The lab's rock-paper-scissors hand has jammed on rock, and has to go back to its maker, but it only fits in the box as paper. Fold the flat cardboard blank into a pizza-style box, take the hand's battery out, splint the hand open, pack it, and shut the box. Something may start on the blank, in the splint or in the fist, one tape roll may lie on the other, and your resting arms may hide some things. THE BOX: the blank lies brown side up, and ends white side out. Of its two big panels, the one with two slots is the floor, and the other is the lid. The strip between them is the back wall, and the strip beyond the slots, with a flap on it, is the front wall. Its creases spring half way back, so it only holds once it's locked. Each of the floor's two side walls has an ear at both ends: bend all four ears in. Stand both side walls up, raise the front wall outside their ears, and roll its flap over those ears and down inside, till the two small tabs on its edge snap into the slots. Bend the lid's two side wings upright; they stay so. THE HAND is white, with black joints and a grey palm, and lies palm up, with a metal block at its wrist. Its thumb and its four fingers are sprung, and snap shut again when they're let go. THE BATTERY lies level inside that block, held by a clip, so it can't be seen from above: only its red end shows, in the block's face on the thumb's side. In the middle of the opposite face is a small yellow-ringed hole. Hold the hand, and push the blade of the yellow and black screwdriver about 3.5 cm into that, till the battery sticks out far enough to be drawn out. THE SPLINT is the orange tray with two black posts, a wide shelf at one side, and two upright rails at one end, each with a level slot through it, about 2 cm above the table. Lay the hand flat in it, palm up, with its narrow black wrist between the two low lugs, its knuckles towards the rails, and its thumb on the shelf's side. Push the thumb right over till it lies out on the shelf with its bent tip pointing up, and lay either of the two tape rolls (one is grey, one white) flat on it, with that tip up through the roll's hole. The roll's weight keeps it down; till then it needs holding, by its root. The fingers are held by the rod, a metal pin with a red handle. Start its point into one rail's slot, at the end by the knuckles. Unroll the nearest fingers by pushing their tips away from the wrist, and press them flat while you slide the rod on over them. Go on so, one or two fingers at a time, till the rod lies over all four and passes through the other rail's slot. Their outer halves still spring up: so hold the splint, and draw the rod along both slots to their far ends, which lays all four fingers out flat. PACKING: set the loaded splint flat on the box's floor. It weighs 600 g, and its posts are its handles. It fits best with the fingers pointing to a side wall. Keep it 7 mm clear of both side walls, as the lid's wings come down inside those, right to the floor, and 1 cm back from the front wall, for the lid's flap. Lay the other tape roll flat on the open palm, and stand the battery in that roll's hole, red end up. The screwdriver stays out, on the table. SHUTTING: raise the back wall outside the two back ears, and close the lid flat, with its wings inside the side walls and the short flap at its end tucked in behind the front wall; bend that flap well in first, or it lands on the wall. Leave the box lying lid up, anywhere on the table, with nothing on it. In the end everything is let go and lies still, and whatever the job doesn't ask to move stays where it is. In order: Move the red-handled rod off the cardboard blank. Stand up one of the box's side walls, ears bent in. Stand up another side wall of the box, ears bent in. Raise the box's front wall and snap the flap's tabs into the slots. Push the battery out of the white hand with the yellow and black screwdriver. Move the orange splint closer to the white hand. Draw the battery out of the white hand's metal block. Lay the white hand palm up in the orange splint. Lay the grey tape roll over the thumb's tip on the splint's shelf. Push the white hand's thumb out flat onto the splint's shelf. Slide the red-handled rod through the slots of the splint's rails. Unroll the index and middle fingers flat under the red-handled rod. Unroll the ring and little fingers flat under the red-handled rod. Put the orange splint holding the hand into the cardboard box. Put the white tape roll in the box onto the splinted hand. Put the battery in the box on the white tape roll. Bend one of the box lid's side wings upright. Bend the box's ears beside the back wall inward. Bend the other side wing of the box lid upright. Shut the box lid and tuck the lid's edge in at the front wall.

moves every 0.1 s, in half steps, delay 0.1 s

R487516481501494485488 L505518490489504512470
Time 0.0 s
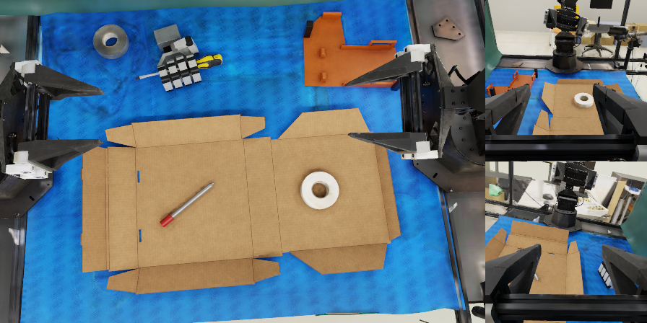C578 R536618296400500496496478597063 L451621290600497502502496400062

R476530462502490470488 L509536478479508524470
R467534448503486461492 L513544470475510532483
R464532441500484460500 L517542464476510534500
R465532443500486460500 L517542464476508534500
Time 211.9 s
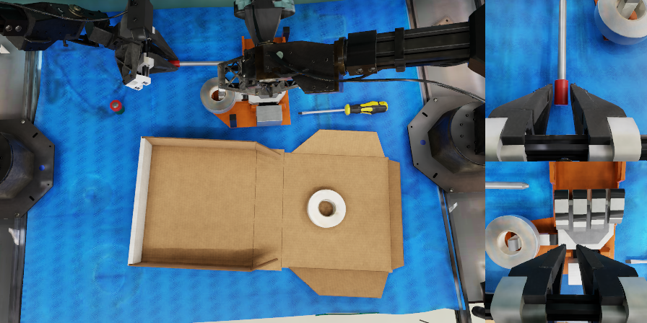C578 R510672331502595532600496505009 L462687342573568495500492400013

L526496508
L524496508
L524496508
L526494508
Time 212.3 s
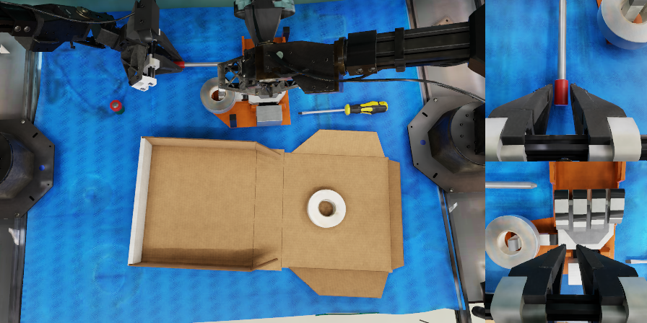C578 R510672331502595532600496505009 L465689342573568495500492400013

L522490507
L517488507
L512486509
L512486509
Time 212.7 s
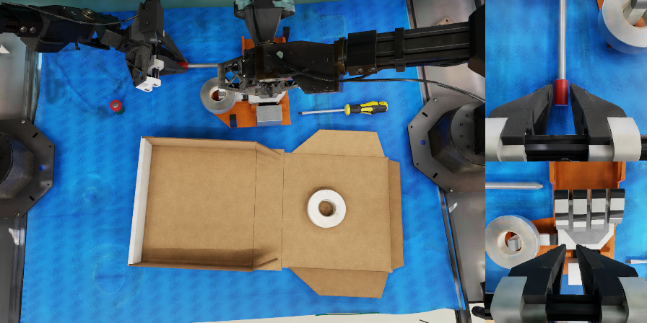C578 R510672331502595532600496505009 L466690342573568495500492400013

L512486509
L512486509
L512486509
L512486509
L509486507
L512484509
L512486509
L512484509
L512484509
L512484509
L512486509
L512484509
L508488506
L508488504
L508488504
L508488504
L508488504
L508488504
L508490504
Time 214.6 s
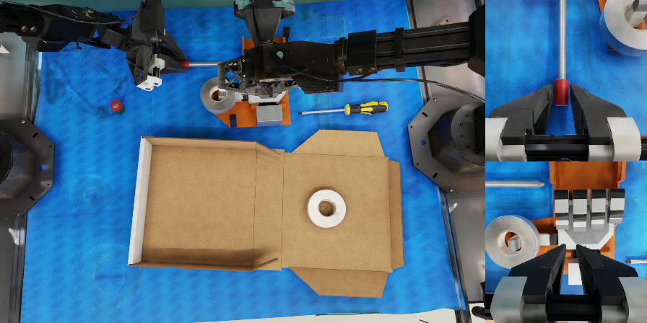C578 R510672331502595532600496505009 L467689342573568495500493400013

L504490505
L503492503
L503492503
L503492503
L502490506502498499490
L501488508
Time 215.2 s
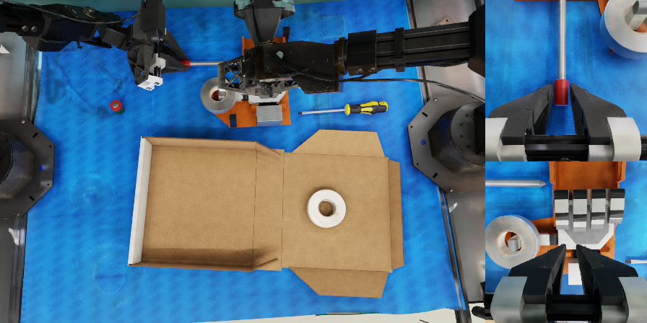C578 R510672331502595532600496505009 L467689343573568496500493400013

L501488508504496499490
L501490508
L501490508502496499490
L500492506503496501490
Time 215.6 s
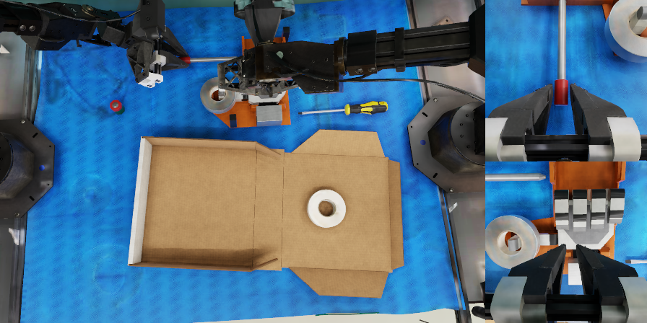C578 R510672331502595532600496505009 L468688344574568498502495400013

L500492506
L501494502
L501494502
L501496502
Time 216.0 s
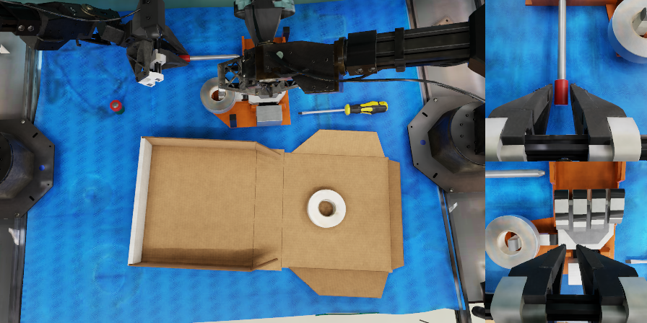C578 R510672331502595532600496505009 L468687345573568500503496400013

L501496502
L501496502
L501496502
L501496502
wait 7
L500502500498500501490
L502504499
L501506497496500501490
L501504497
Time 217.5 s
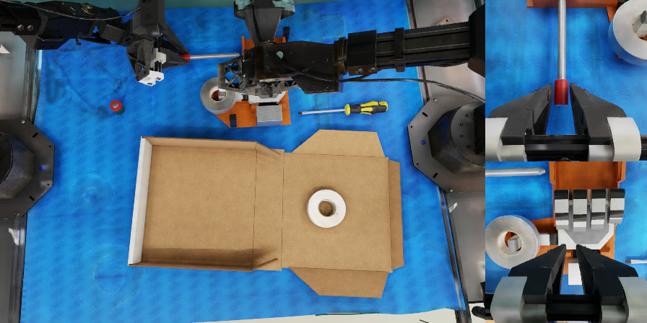C578 R510672331502595532600496505009 L468686345573568500504496400013

L501506496
L501506497
L499506498
L499506498
L499506498
L499506498
L499508496
L501508496
L499506498
L499506498
L499506498
L499506498
L499506498
L499506498
L499506498
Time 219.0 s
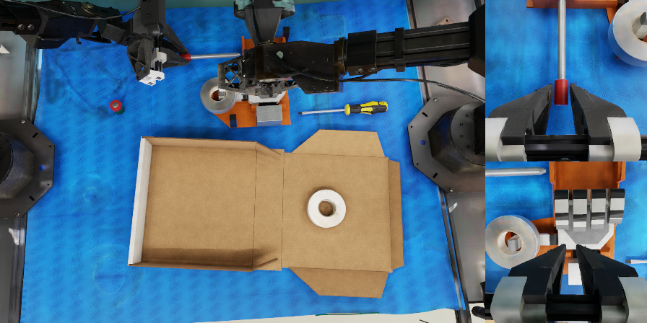C578 R510672331502595532600496505009 L468686345573568499504495400013

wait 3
L504502499
L508502499
L510502499
L511502500
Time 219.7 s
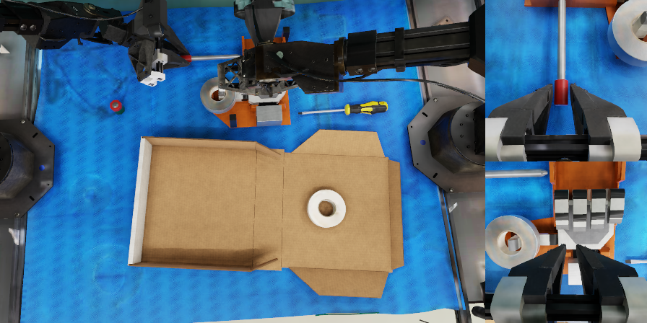C578 R510672331502595532600496505009 L469687344573568499503494400013

L511500502
L513500500
L509500501
L504500501
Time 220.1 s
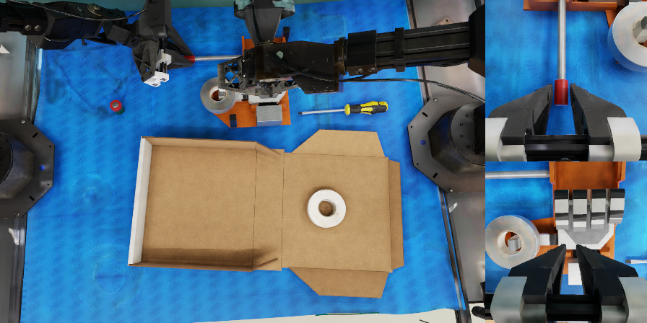C578 R510672331502595532600496505009 L470687344573569499503494400013

hold
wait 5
R501520502
R500534500
R503536501
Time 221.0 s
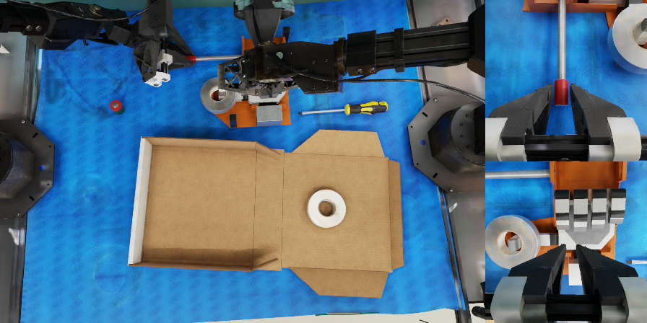C578 R509673331501595532600497506009 L471687344573569499504494400013

R503532501
R504530501
R504530501500498500500
R503526501
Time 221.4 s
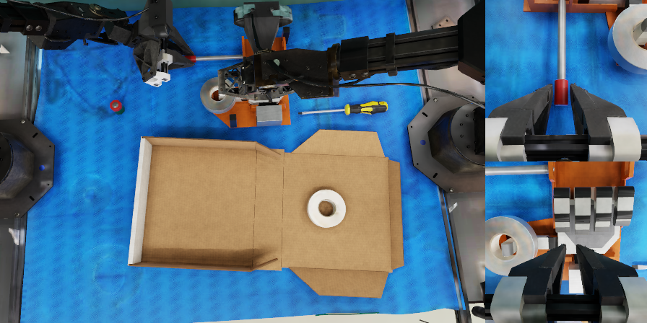C578 R509678331501595532600497506009 L471687344573568499504494400013

R503520501
R503518503
R505520502
R505520502
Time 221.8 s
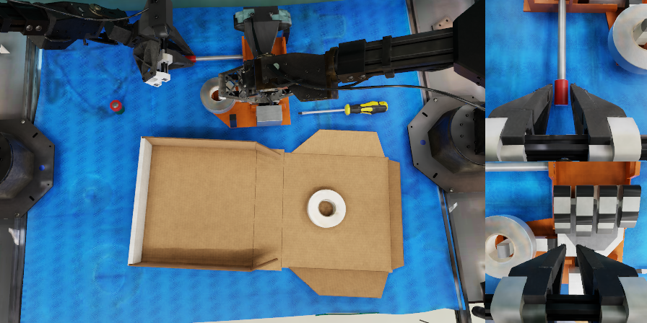C578 R509680331500595532600497507009 L471687345573568499504494400013

R503516503
R505516502
R505512502
R503508503
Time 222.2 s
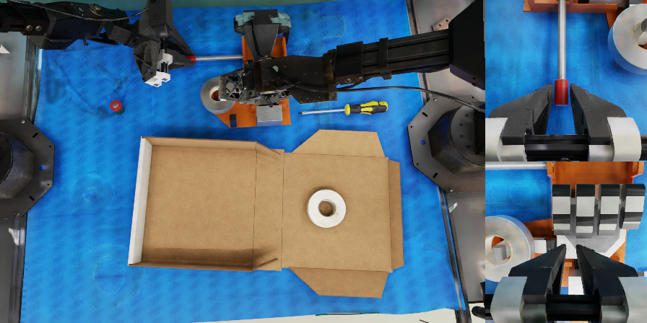C578 R509682331500595532600497507009 L471687345573568499504494400013

R503506501
R503506503
R503506501
R503504501
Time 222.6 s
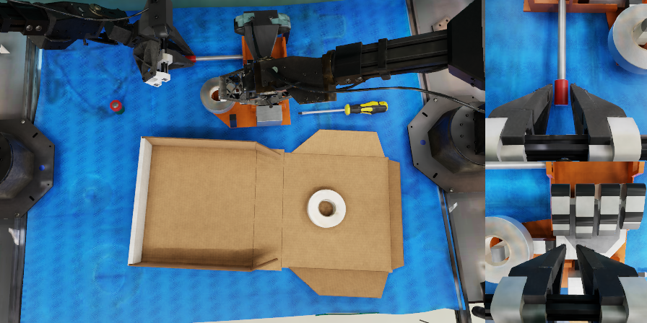C578 R509683331501595532600497507009 L471687345573568499504494400013

R503504501
R503502503
R503502501
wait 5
R501500508
R498498513
R500498519
R500498523
R499496526
R498496518
R495496517
